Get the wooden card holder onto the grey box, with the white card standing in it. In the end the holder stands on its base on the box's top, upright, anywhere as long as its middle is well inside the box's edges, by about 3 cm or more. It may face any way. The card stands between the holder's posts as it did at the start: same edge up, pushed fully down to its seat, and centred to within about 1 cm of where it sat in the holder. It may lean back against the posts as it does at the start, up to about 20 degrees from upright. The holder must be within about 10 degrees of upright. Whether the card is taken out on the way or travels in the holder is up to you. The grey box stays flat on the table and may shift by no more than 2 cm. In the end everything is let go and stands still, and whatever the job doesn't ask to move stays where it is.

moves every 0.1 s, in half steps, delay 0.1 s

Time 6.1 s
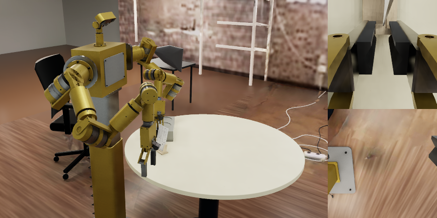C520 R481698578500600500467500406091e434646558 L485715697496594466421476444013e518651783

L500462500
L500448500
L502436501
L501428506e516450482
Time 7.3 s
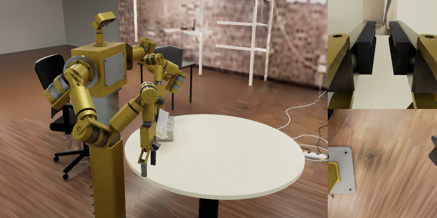C520 R481698578500600500467500406091e434646558 L485693702496594466421476444013e523639780

L503498511
L508496521500502500500
L513494536500510500500
L516492546503518499500
L519492552503526499500
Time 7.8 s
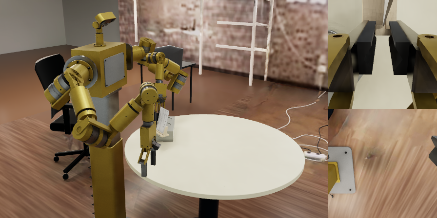C520 R481698578500600500467500406091e434646558 L487692708494594467417477449013e526639784

L521490558500534500500
L525492562502538501500
L528492565502540501500e522508551
L528492565502540501500e519510549
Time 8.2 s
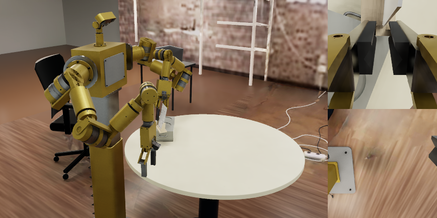C520 R481698578500600500467500406091e434646558 L490690721485595472406478475012e532639794

L523494566502540501500
L525494565502540501500
L527496566502540501500
L527500571502534501500
